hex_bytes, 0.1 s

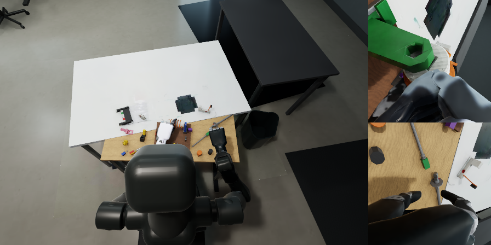R 181 959 441, -1 87 49, -35 -47 81, 28, tips -22 106 164, -24 154 181, -27 98 112, -46 102 113, -63 103 107. L -41 1025 539, 68 46 57, 18 -86 48, 53, tips 47 100 159, 49 175 163, 42 111 102, 62 113 95, 77 117 89. Camera 1125, 1 88 47, 100 -2 0

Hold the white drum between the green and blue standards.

8008008008008008008798008008008008008008008008008008008008008008008077F1809800800800F3A800800800800800800800800800800800800800800800
